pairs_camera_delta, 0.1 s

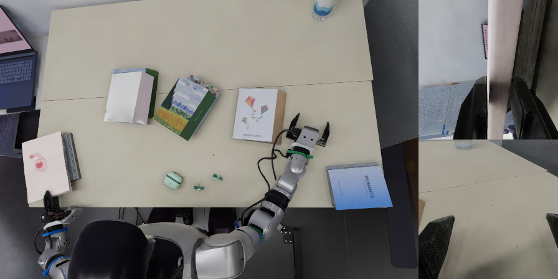R 321 -59 823, 41 -85 32, 90 34 -26, 82. L -537 184 891, -30 -91 28, 10 27 96, 16. Camera 870, -15 -19 -97

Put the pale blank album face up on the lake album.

R: position x=+0 y=+0 z=+0 grip=+1 | L: position x=+1 y=-4 z=+3 rotation rx=-0.4 ry=-0.4 rz=+0.3 grip=+30
